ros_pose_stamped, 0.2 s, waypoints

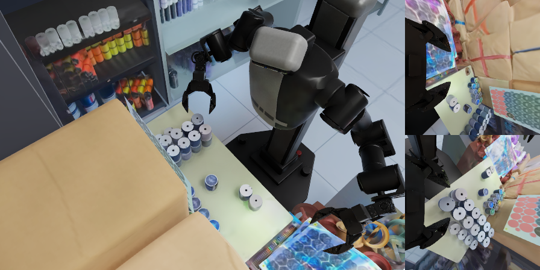R 225 -249 157, 45 46 -76, 72 -70 0, 92. L 268 445 224, 75 -32 -59, -39 -92 -1, 92. Camera 741 408 1380, -33 -40 -86, -77 64 0
right_pose: {position: {x: 0.2246, y: -0.2486, z: 0.1568}, orientation: {x: -0.865, y: -0.365, z: -0.317, w: 0.132}}
right_gripper: {position: 0.0924}
left_pose: {position: {x: 0.2679, y: 0.4449, z: 0.2244}, orientation: {x: 0.872, y: -0.180, z: 0.446, w: 0.089}}
left_gripper: {position: 0.0924}

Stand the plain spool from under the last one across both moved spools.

right_pose: {position: {x: 0.2226, y: -0.2559, z: 0.1557}, orientation: {x: -0.870, y: -0.358, z: -0.314, w: 0.129}}
